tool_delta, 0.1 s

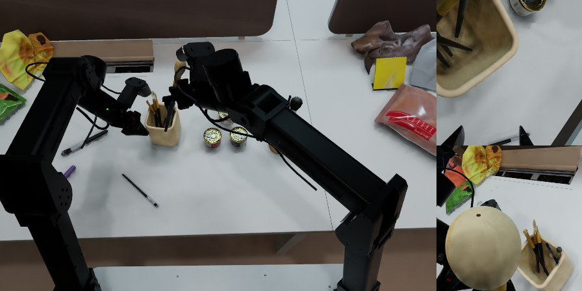R -98 570 428, -73 47 49, 68 50 53, 13. L -201 707 403, 53 85 -4, 67 -45 -59, 37. Camera 849, 0 89 45, 100 0 0

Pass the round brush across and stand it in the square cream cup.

R518488509483508485487 L483467495507492504501
